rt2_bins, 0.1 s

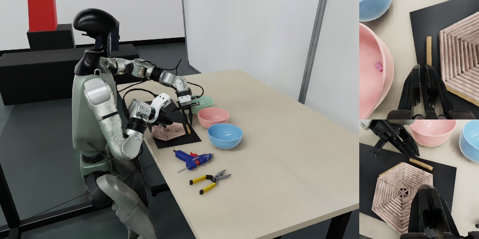R 252 -33 70, 75 29 -59, 34 -94 -2, 0. L 347 19 26, 5 -63 -77, -98 13 -17, 8. Camera 7 -1029 628, 24 85 -47, 96 -28 -1

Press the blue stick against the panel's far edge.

0 126 132 126 126 130 128 255 129 126 127 127 126 128 241
